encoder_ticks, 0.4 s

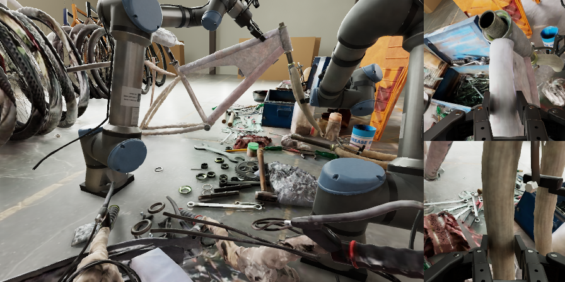R joints -85 -113 -109 1 133 -47, 665 -276 263, 49 73 -47, 87 -43 23, 34. L joints -105 -105 -69 -44 66 51, 668 -40 552, 59 -57 -57, -81 -36 -46, 34. Camera -500 -259 477, 85 36 -38, 38 -92 0
1086,765,813,2057,3564,1518,34,854,849,1260,1548,2803,2632,34

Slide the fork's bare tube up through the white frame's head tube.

1109,811,827,2023,3545,1545,0,854,849,1260,1549,2803,2632,0
